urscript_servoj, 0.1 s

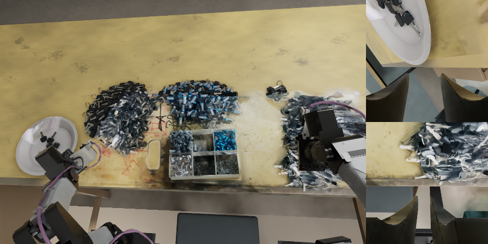R joints 12 76 60 -55 4 11, 251 -262 135, 33 1 -94, 1 -100 0, 16. L joints 40 78 32 0 -6 85, 230 570 80, 46 52 -72, -49 -52 -70, 42. Camera 0 0 904, 45 13 -88, 6 -99 -12
servoj([0.2036, 1.3277, 1.0491, -0.9630, 0.0641, 0.1874]) # right
rq_move(209) # right
servoj([0.6952, 1.3642, 0.5610, 0.0017, -0.1085, 1.4873]) # left
rq_move(132) # left

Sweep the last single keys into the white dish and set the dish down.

rq_move(212) # right
servoj([0.6363, 0.9373, 0.4884, -0.3607, -0.1284, 1.4414]) # left
